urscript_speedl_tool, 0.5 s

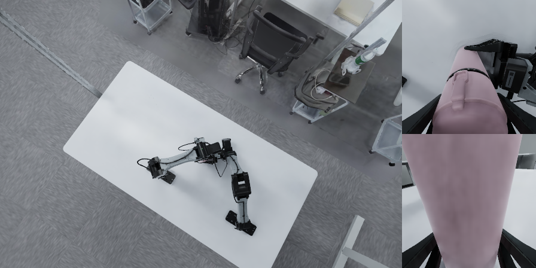R 22 1446 124, -99 5 -16, -16 4 99, 62. L 17 1317 125, 2 100 0, 98 -2 22, 62. Camera 1493, 1 98 19, 100 -1 0

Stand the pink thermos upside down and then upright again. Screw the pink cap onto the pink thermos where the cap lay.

speedl(in_tool([0.000, 0.002, 0.000, 0.00, 0.00, -0.01]), a=5) # right
rq_move(199) # right
speedl(in_tool([0.000, -0.001, 0.001, -0.01, 0.00, 1.61]), a=5) # left
rq_move(201) # left
